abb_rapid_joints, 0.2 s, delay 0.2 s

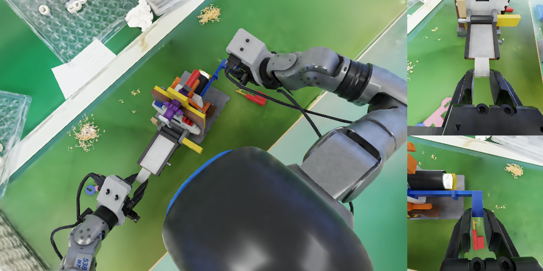R joints 6 -61 -6 -31 72 50 -14, 239 -227 114, 61 15 -78, 24 -97 1, 16. L joints -52 76 -91 -1 -52 -18 -24, 213 91 64, 16 -80 -57, -97 -24 7, 22. Camera 91 14 765, 14 -13 -98, -69 -72 0
T_ROB_R: MoveAbsJ [5.6,-60.8,-6.4,-30.8,71.8,50.0,-13.6], vmax, fine, tool0;
T_ROB_R: g_MoveTo 15.9;
T_ROB_L: MoveAbsJ [-52.0,75.8,-90.8,-1.2,-52.0,-18.4,-24.3], vmax, fine, tool0;
T_ROB_L: g_MoveTo 21.6;

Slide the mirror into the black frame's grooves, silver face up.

T_ROB_R: MoveAbsJ [10.1,-60.4,-6.9,-37.0,74.5,49.1,-14.9], vmax, fine, tool0;
T_ROB_R: g_MoveTo 0.0;
T_ROB_L: MoveAbsJ [-52.2,75.4,-90.6,-1.3,-52.0,-18.6,-24.2], vmax, fine, tool0;
T_ROB_L: g_MoveTo 0.0;
